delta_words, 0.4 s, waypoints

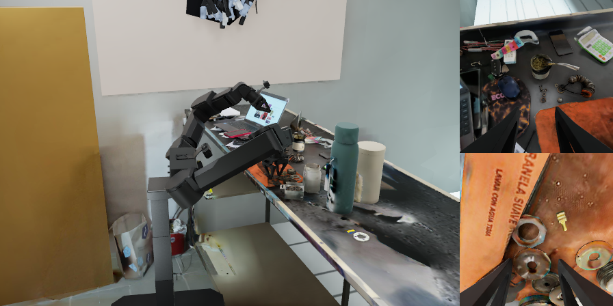R 197 741 1748, 0 100 1, 75 -1 66, 52. L 189 532 2094, 76 64 11, 13 0 -99, 40. Base. Camera 756, 0 34 94, 100 0 0

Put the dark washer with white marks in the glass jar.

R left 2 down 1 near 1 ccw 1 close 19 L near 1 tipaway 1 close 1 B500500500
